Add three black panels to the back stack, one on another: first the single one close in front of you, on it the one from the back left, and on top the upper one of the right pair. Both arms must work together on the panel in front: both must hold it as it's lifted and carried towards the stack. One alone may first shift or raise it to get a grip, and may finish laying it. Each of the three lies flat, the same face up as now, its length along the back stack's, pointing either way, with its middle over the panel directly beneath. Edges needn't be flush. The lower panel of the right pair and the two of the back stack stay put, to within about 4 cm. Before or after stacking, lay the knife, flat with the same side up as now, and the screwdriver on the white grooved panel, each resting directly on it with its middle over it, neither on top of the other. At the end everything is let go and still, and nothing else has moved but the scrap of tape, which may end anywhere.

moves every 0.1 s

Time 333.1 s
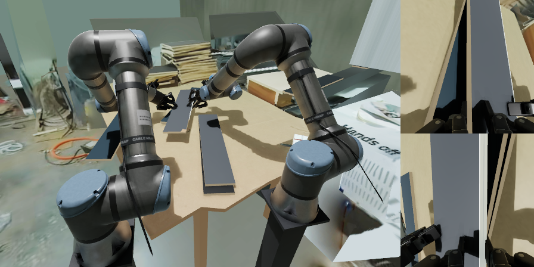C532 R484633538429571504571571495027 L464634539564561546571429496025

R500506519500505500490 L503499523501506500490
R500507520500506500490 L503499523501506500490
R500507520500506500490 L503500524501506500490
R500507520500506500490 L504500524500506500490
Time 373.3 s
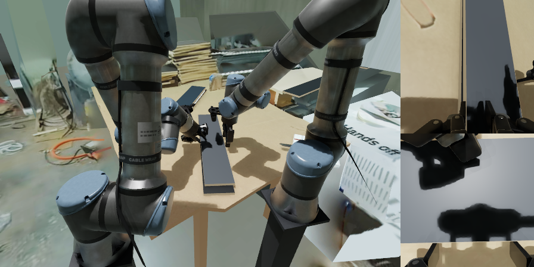C532 R532646459494600499496500600088 L504640458542577549587450504029

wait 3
R498500500 L502500500
R497500500 L503500500
R497500500 L503500500
R497500500 L503500500
R497499500 L503500499
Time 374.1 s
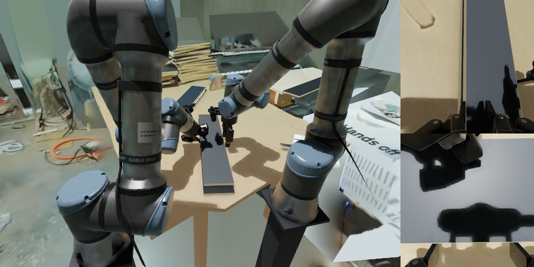C532 R532646460494600499496500600088 L504640459541577549587451504029

R497499500 L502500499
R497499500 L502500499
R497499500 L502500499
R497499500 L502500499
R497499500 L502500499
R497499500 L502500499
R496499500 L503499499
R496498500 L503499499
R496497500 L503497499
R496495500 L503495499
R495491500 L503491499
R495486501 L503487499
R495479501 L503479500
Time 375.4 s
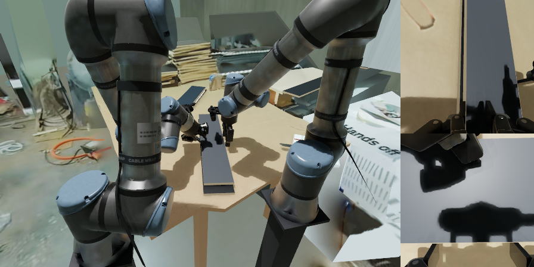C532 R532645459495600499496501600088 L504639459541577549587451504029

R496473501 L503474500
R496468501 L503469500
R496465501 L503465499
R496472501 L503472499
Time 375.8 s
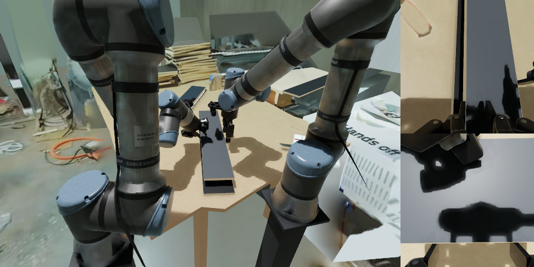C532 R532640459495600499496501600088 L504633459541577549587451505029

R496479501 L503479499
R496487500 L503487499
R496492500 L503492499
R496495500 L503495499
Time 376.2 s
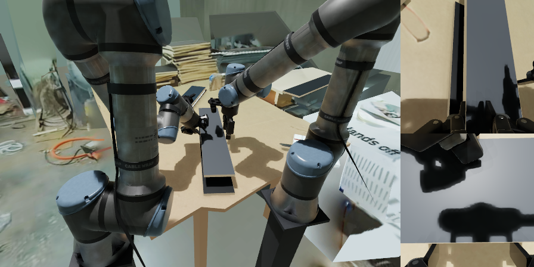C532 R532635459495600499496501600088 L504629459541577549587451504029

R496496501 L503497499
R496497501 L503497499
R496497501 L503498499
R494497506 L501497505
R492496511 L500497511
R490496516 L498497516500502499500
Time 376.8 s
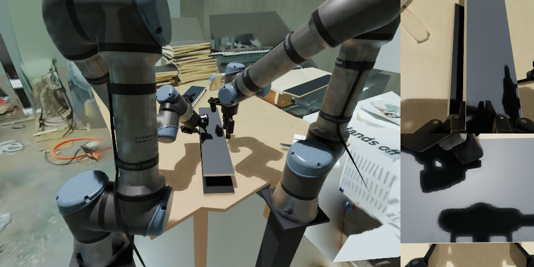C532 R532635461495600499496501600088 L504629460541577549587451504029

R488496519501501502500 L497497519
R488497521 L496497521500503499500
R488497522500502502500 L496497522500503499500
R487497522 L496497523500503499500
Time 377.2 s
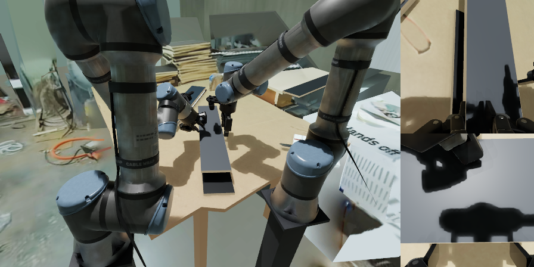C532 R530635465494600500497500600088 L502628465541577548587451503029

R487497522 L496497523500503499500
R487498522500502501500 L496498523500503499500
R487498522 L496498523500503499500
R487498522 L496498523500503499500
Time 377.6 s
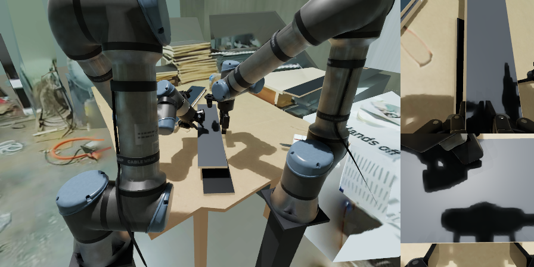C532 R528634470494600500499500600088 L501628470542577548587451502029

R487498522500502501500 L496498523500503498500
R489498517 L498497517500503498500
R489498517 L499497517500503498500
R489498517 L499497517
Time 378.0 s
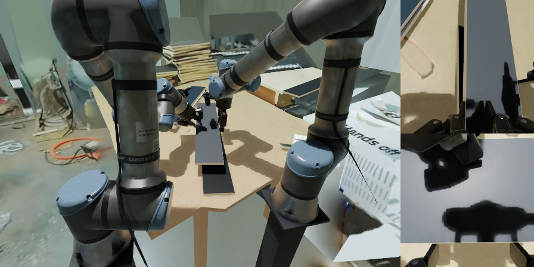C532 R526634475495600500500500600088 L499628476543577547587451501029

R489498519500501502500 L498497519
R488497520 L498498520501503499500
R488497521500502502500 L497498521501503499500
R487497521 L497498522501503499500
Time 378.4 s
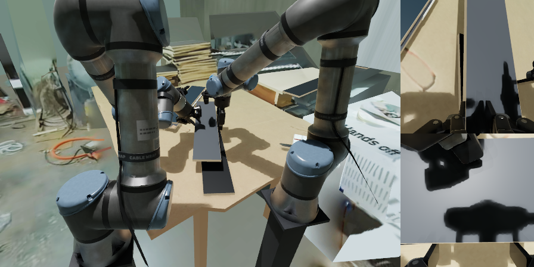C532 R525634479494600500501500600088 L497628480544577547587451500029

R487497522 L496498522500503499500
R487498522500502501500 L496498522500503499500
R489498517 L498498517
R489498517 L499499517
